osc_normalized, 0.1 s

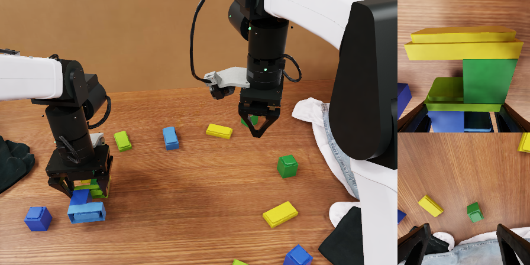R 394 -165 163, 1 -2 -100, 95 -30 1, 60. L 343 172 49, -14 2 -99, 5 -100 -3, 61. Camera -56 -36 543, 75 -3 -66, -6 -100 -3

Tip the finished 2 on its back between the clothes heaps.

[0.000, 0.000, 0.000, 0.000, 0.000, 0.000, -0.31, 0.000, 0.000, 0.000, 0.000, -0.003, 0.001, -0.07]
